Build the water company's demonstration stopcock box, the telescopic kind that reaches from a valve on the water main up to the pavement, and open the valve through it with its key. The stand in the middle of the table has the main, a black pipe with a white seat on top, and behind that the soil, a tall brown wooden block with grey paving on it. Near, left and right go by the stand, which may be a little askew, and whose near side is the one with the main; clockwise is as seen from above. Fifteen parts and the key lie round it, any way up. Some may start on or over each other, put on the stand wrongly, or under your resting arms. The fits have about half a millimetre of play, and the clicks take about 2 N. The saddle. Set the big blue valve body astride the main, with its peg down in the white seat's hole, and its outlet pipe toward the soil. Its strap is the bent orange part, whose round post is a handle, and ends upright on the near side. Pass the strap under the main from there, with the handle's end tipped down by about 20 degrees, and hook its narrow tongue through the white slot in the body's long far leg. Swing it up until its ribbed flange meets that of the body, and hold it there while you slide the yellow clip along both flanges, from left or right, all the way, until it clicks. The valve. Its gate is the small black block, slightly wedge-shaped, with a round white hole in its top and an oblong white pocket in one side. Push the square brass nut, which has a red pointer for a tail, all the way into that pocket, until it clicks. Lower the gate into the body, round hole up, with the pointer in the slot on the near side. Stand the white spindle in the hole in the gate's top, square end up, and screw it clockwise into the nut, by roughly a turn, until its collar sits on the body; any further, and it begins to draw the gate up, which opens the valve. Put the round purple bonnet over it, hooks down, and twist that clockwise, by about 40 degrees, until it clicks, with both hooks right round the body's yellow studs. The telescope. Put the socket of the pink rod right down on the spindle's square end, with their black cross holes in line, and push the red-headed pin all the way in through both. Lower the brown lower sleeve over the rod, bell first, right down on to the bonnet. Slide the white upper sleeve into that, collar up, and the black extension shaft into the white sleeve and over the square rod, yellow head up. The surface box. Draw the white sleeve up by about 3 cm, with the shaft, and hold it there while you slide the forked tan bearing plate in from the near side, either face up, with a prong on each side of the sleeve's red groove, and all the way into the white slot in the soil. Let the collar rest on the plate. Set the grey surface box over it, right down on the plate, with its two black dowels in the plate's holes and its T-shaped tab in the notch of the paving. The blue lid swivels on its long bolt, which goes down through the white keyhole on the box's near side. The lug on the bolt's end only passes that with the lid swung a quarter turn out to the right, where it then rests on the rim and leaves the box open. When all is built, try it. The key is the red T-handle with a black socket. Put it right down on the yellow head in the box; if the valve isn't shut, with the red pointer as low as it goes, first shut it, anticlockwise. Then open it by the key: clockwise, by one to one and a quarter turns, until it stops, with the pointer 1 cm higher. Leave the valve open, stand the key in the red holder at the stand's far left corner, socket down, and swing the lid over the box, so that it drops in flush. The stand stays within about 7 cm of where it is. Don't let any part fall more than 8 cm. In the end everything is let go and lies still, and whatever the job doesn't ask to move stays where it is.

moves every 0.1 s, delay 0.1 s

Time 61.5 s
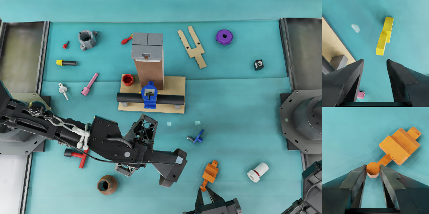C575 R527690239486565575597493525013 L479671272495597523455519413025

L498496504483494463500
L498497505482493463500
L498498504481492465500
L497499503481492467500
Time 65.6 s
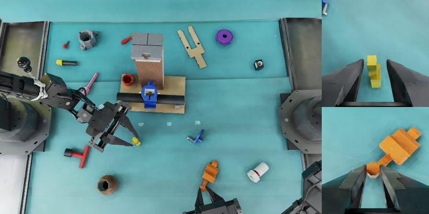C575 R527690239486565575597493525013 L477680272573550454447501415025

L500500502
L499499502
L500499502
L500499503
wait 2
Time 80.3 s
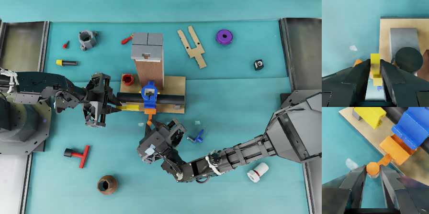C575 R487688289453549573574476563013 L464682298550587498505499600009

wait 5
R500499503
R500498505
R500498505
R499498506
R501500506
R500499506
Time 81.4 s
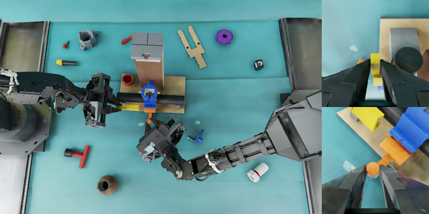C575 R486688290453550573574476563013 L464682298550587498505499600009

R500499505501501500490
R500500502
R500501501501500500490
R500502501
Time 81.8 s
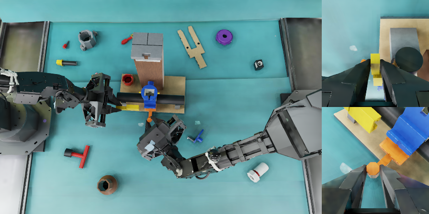C575 R487688291453549574574476563013 L464682298550587498505499600009

R500502500
R501502500
R501502501
R501503501
R500502501
R501502501
R501503501
R500503499
R501502500
R501503501
R500502500
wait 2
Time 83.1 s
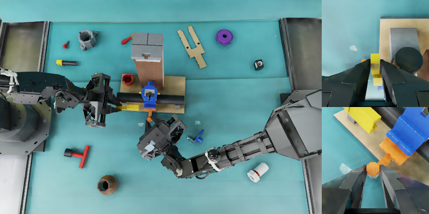C575 R486688291453549574574475563013 L464682298550587498505499600009

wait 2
R500497500497500500490
R501495500494500500490
R501494500494500500490
R501492501493500500490
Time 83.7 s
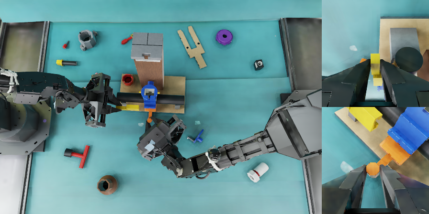C575 R487688291453551572573477564013 L464682298550587498505499600009

R501491501493500501490
R501491501492500501490
R500490501492500501490
R501491501492501501490
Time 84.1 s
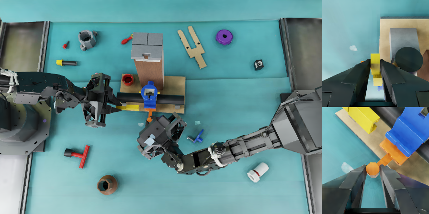C575 R487687291453556568573482565013 L464682298550587498505499600009

R500490501492500501490
R500489501492500501490
R501490502491500501490
R501489502491500502490
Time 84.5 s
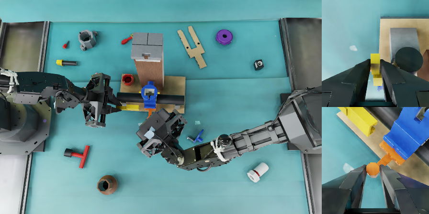C575 R487685291453562563574488567013 L464682298550587498505499600009

R501490502491500501490
R501489501491500501490
R500490502492501501490
R501489502492501501490
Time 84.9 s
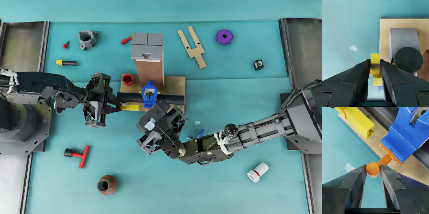C575 R487684292453567557574495568013 L464682298550587498505499600009

R500490501492500502490
R500492501495500502490
R500495501
R500496500
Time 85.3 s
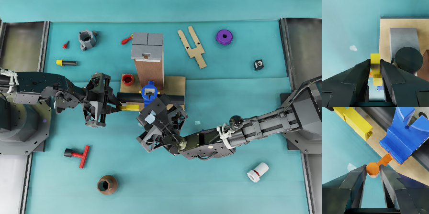C575 R487682292452571553574500567013 L464682298550587498505499600009

R500497499
R500497500
R500496500
R500496501
R500496500
R500496500
R500497500
R500497500
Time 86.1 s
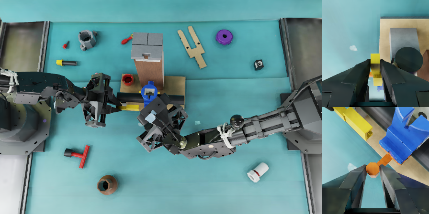C575 R487682292452571552574501567013 L464682298550587498505499600009

R500497500
R499498499
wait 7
R499498500
hold
hold
R499498500
hold
R499496501499501499490
R497493501498501499490
R496492502497502499490
R495491501497501500490
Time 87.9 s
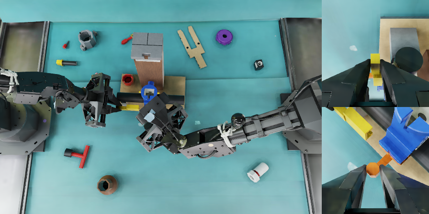C575 R487682292453572551574500568013 L464682298550587498505499600009

R497495501
R499497501
R499498501
R498497501
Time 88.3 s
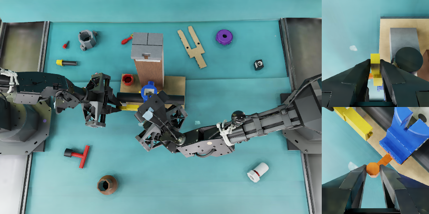C575 R487681292454574550574500567013 L464682298550587498505499600009

R499498501
R499498500
R499497501
R499498500
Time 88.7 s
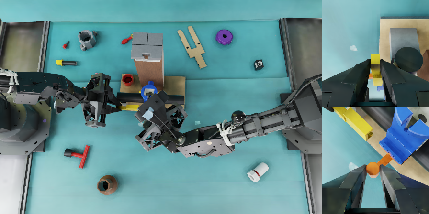C575 R487681292454574550574501567013 L464682298550587498505499600009

R499498500
hold
R499498501
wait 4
L502500501
L504499502
L507500500
L509500499
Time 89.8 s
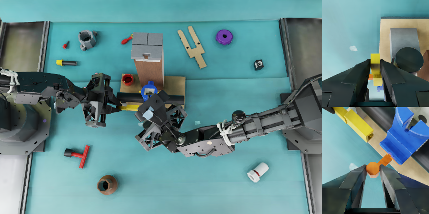C575 R486681292454573550574502567013 L464682298550587498505499600009

L509499498
L507499498
L506499499
L506498500
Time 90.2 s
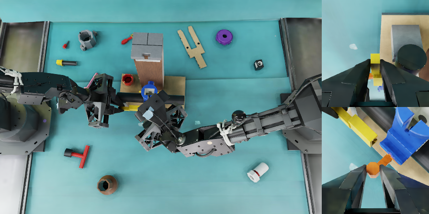C575 R486681292454573550574502567013 L466683298549587498505499600009

L506499500
L506499500
L507498500
L506499500
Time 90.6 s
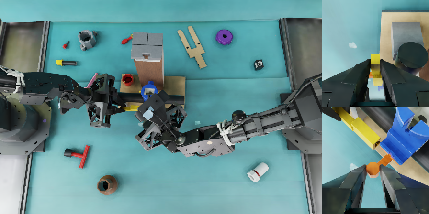C575 R486681292454573550574502567013 L467683298549587498505499600009

L506499500500501499492
L508499500
L510499500
L511498501
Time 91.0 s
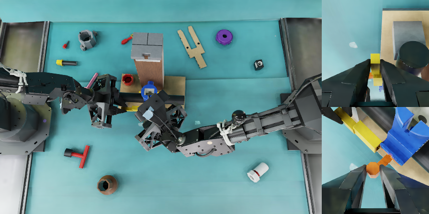C575 R486681292454573550574502567013 L468683298549587498506499600009

L513497500
L516495500501501497492
L515495500501501497491
L517493500501500496492
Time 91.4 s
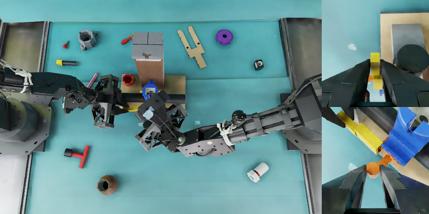C575 R487681292454574550575501566013 L469684298548588498506499600009

L519492499501501496492
L500500500500500500492
R498499499 L500500500
R499500498
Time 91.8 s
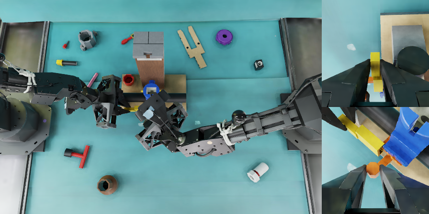C575 R487681292455574550575501566013 L470685298547588497506500600009

R498499498
R498499498 L497499501
R498499498 L493499501
R498499499 L491499501
R499499498 L489499500
L490497502
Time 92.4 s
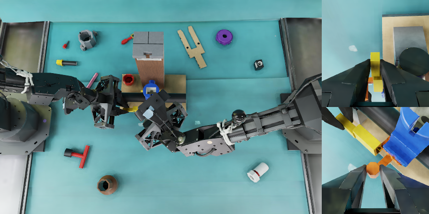C575 R487681292454574550575502566013 L469685297548588497507499600009

R499499498 L491495504500499498492
L491495505
L491495506501499498492
L490496505501499498492
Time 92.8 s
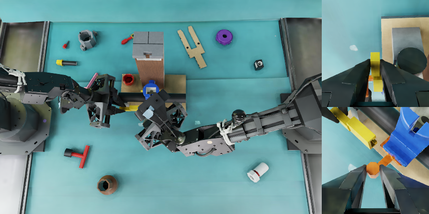C575 R487681292454574550575502566013 L467683298549587498507499600009

L491496505501500497492
L494497504
L497500503
L498501502
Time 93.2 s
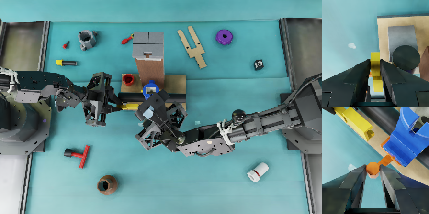C575 R487681292454573550575502566013 L465682299552586498508497600009

L498501501
L497502501
L498501501
L498501501
L498501501
L497502501
L498501501
hold
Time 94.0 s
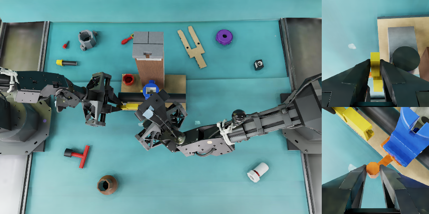C575 R487681292454573550575501567013 L465682299552586498508498600009

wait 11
L502500498500499504492
L505501497499498507492
L509500496500500509492
L511499496501501509492
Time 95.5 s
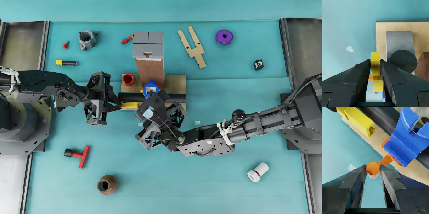C575 R487681293454573550575501567013 L464682299547588499503499600009

L511498498501500509492
L511498498501500509492
L511498498501501505492
L510499497
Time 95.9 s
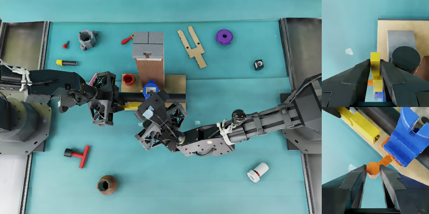C575 R487681293454573550575501567013 L466682299537593500502499600009

L509498499
L506498500
L505499500
L505498499
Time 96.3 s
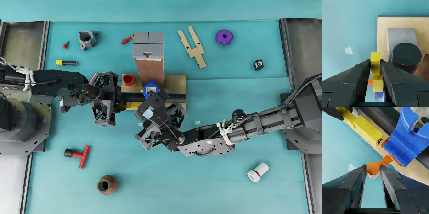C575 R486681293454573550575501567013 L467682299536593500502499600009

L505498499
L505498499
L505498499
L504499499
L502500499
L502499499
hold
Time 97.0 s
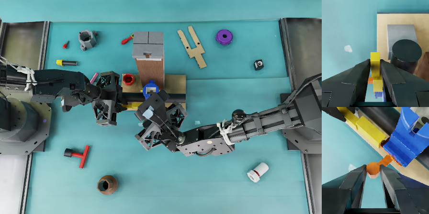C575 R486681293454573550575501567013 L468682299536593500503499600009

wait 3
L501498499
L501498498
L501499499
L499499501
R501502501
hold
L501500499
L503500498
L505500498
L505500498
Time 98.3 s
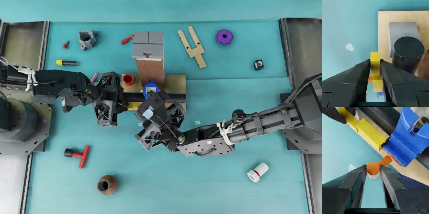C575 R486681293454573550575501567013 L469682299536593500503499600009

L507500498
L508500498
L509500498499499500492
L510500498
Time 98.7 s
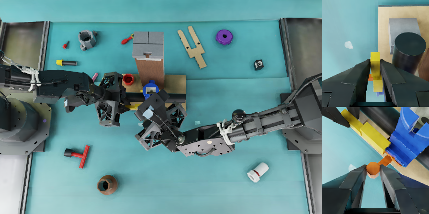C575 R486681293454573550575502566013 L471682299535594500503499600009

L510501498
L511499497
L514497497
L516495497499500497492
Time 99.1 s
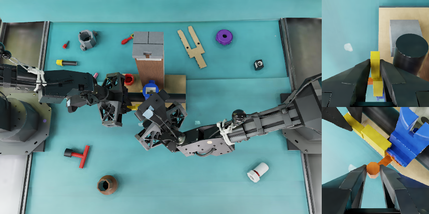C575 R486681293454573550575502566013 L471683299532595500503499600009

L500500500500500500492
L500500500
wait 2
L498499500
L495498501
L492499501
